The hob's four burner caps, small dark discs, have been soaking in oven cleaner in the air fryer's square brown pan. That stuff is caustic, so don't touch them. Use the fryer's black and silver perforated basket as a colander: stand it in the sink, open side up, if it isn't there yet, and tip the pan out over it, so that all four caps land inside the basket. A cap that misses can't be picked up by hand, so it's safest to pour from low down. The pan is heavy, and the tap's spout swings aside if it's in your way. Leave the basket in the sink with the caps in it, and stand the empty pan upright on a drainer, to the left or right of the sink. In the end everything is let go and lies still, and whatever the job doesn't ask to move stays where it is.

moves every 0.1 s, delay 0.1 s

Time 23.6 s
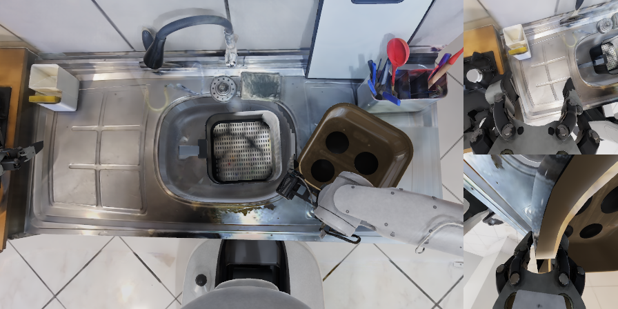C583 R542723241506600498553499585033e610633220 L367678279517576563596503472089e369659167

R500496505
R500496505e498494502
R500497505e498494502
R500497505
R499498503
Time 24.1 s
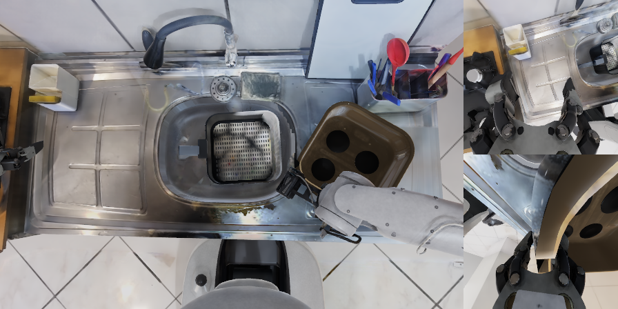C583 R542722242505600499553498585033e610632220 L367678279517576563596503472089e369659167

R499498502
R499499502
hold
hold
hold
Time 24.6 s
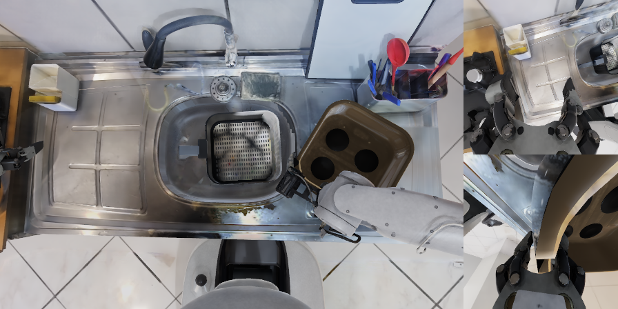C583 R542721243505600500553497585033e609631220 L367678279517576563596503472089e369659167

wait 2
R494498501499501500490
R488496502499501501490
R475490506498502503490
R465487508496503504490
R454483510494504506490e471495526
R448481510492505507490e468496526
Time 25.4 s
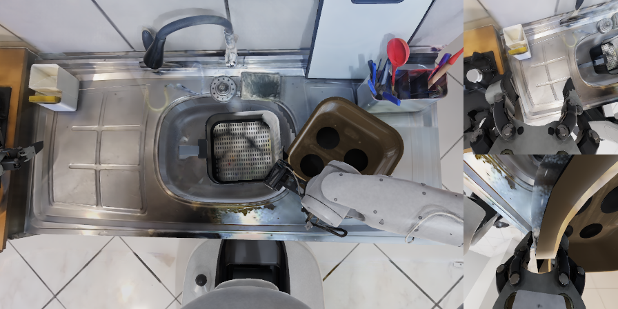C583 R529716245500600493558506581033e602630227 L367678279517576563596503472089e369659167

R446477514491506508490
R445475518491508510490
R447477516489509511490
R448477516488510511490
R448476518488511513490
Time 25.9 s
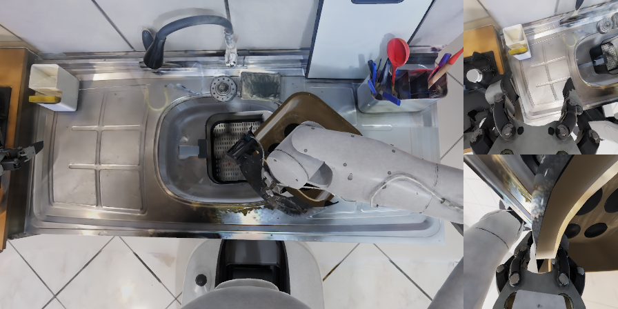C583 R506705253484596479566527570033e589630236 L367678279517576563596503472089e369659167

R448475518488512514490
R449475519488513515490e476509510
R450475520488514515490e477510509
R453476521489515516490
R454477521490516517490
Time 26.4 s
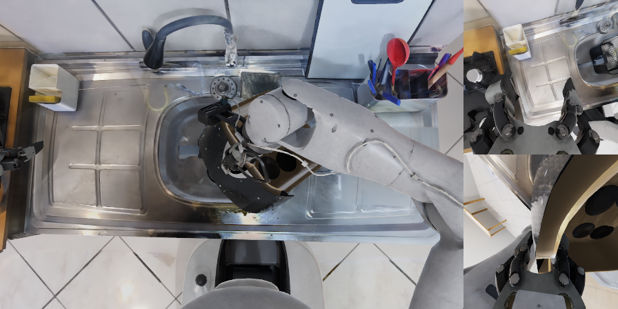C583 R481692264455584469570555546033e578635241 L367678279517576563596503472089e369659167

R457478520490516518490
R458478519491517519490
R461480518492517519490
R464481515493517520490
R469483513495517520490
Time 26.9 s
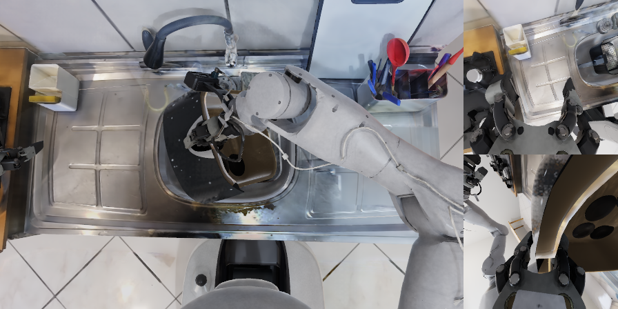C583 R461681276424562479559579517033e574645242 L367678279517576563596503472089e369659167

R473484510495516520490
R485487507496513520490e506542486
R495488504497510521490e510542482
R512492501497506522490
R525495498498503521490
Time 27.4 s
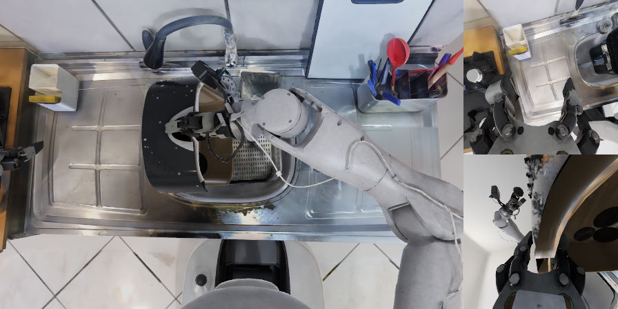C583 R453675281406533498533594502033e577662236 L367678279517576563596503472089e369659167

R535498498499501520490
R538498498499500521490
R539497498499500521490
R540498499499501521490
R541500499499501521490e510525473
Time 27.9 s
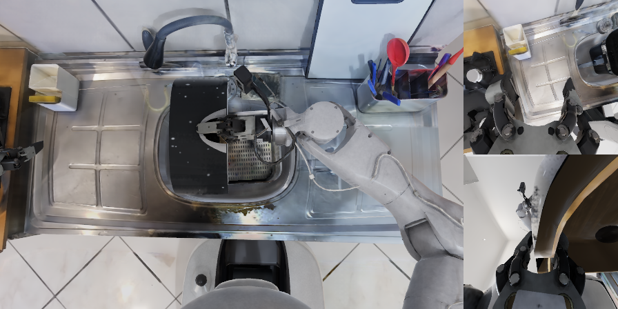C583 R470674281400500498500600502033e588673225 L367679279517576563596503472089e369659167

R542501499499501520490e505525474
R537501500498501518490
R533500501499501517490
R524500500499501513490
R516500500499501509490
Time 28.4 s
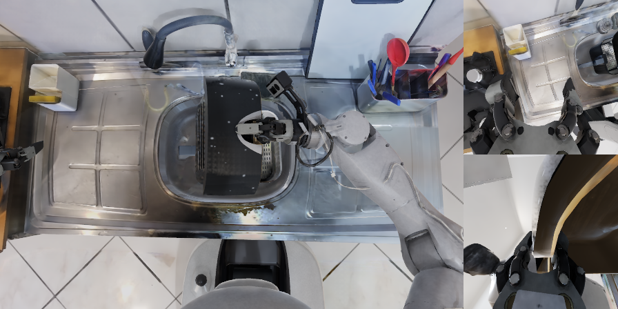C583 R488675281404472497472596502032e590681216 L367679279517576563596503472089e369659167

R507499498499500505490
R502498500499501503490
R500498499
R500498498
R500498497
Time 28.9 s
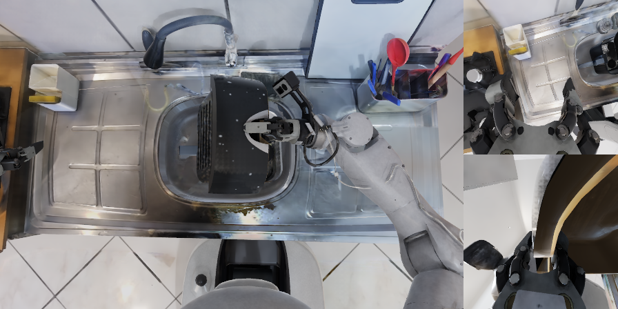C583 R490675281405468498468595501032e590682215 L367679279517576563596503472089e369659167

R500498498
R500498499
hold
hold
hold
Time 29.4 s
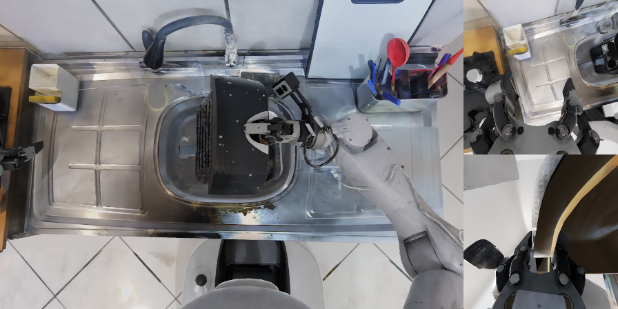C583 R490675281406467499467594501032e591682214 L367679279517576563596503472089e369659167

hold
R499499498500500497490
R498498496500500494490
R496498492500499487490
R495496491501499482490
R498495488502499477490
R501497486502500474490
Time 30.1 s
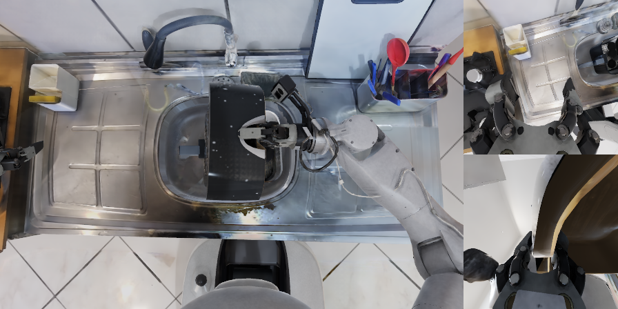C583 R488675277401486499486599498032e597678213 L367679279517576563596503472089e369659167

R508502484502500473490
R513505484502499472490
R520510486502500472490
R524510488502500472490e515478498
R529515489501500472490e512480498
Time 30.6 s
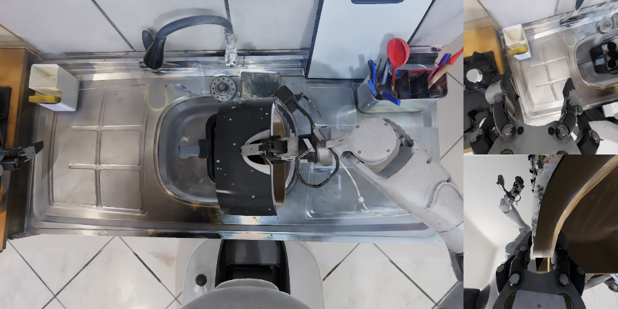C583 R493680268406534497534594498032e607664213 L367679279517576563596503472089e369659167

R532514490502500473490
R537518492502500472490
R540522493501501472490
R542526495501501472490
R543529496501500472490
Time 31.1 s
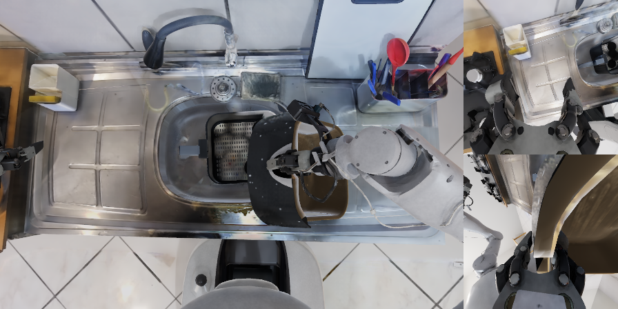C583 R510691262433574496575567498032e612654213 L367679279517576563596503472089e369659167

R541533499501501473490
R539534501501501473490
R533536503500501475490
R527535504500500477490
R524535508501501478490
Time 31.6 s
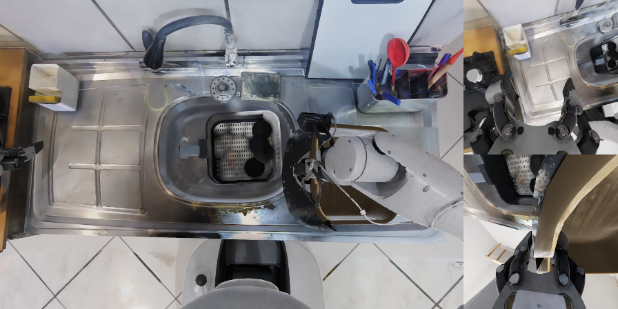C583 R527709259472596495596528499032e610644218 L367679279517576563596503472089e369659167

R523533511502501478490e470445531
R520530513503500481490
R517528512503499483490
R513524510502500488490e473486518
R511520508501501491490
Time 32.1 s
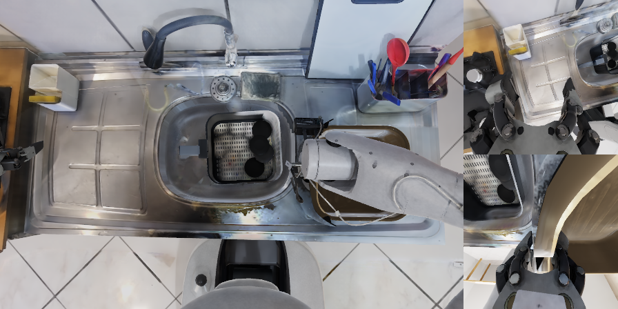C583 R533725260500600495600500499032e597628231 L367679279517576563596503472089e369659167

R509514509502501494490
R508512506502501497490
R507510502e491492504
R507507503e489486504
R509501506501500497490
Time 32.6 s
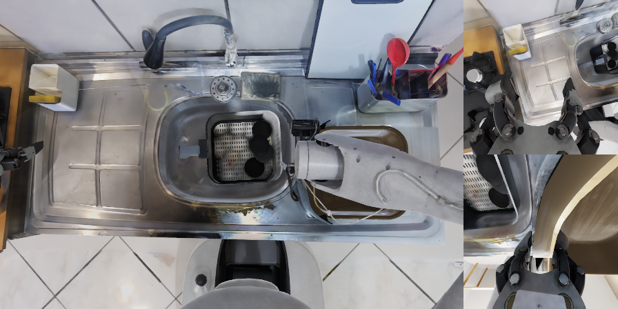C583 R533731261503600496600496499032e592626234 L367679279517576563596503472089e369659167

R510501506501500497490
R509501506501501497540
R509501506502501497540
R509501506502501498535
R505500503501501499515
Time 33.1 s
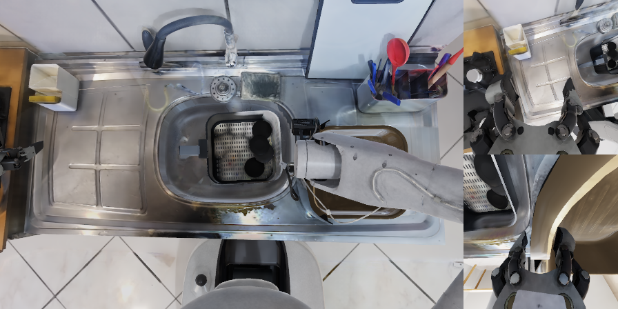C583 R534732262506600496600494499062e590624235 L367679279517576563596503472089e369659167

R503499502
R502499502
R501500502
hold
hold
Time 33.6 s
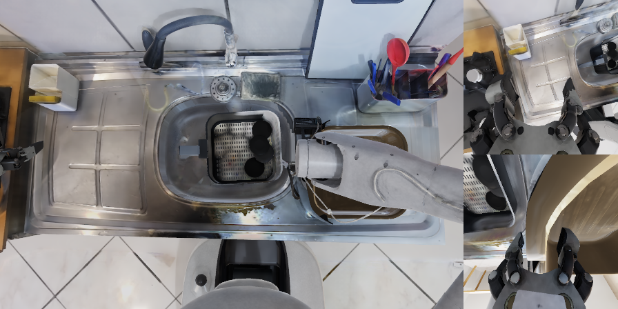C583 R535732263506600497600494498070e590624235 L367679279517576563596503472089e369659167

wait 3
R500494500
R500488500
R499476500
R498466500e495466494
R500454500500499500519e496456488
